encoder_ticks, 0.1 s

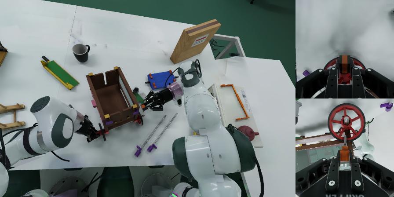R joints -128 -37 122 -114 80 64 48, 454 -117 129, -44 86 -27, -89 -38 25, 22. L joints -10 -15 -26 -155 -52 138 -107, 322 121 55, -9 -43 -90, 88 39 -27, 23. Camera 150 11 868, 43 -18 -89, -2 -98 19
589,1630,3439,754,2963,2772,2592,22,1939,1877,1756,281,1455,3622,829,23

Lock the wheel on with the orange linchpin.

580,1617,3448,753,2973,2749,2579,0,1939,1877,1756,281,1455,3622,829,0
